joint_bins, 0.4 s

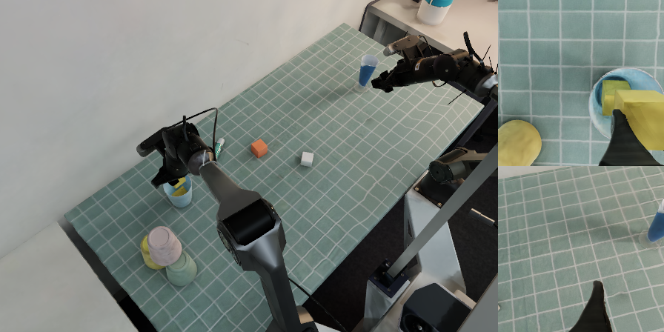R joints -16 56 -42 6 39 -7, 270 -354 213, 63 -13 -76, -21 -98 0, 60. L joints -10 115 -100 6 62 -15, 466 228 128, 26 2 -96, 2 -100 -1, 27. Camera -30 456 985, 39 -38 -84, -69 -72 0

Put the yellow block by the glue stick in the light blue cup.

128 128 128 128 128 128 153 128 129 152 129 103 126 52
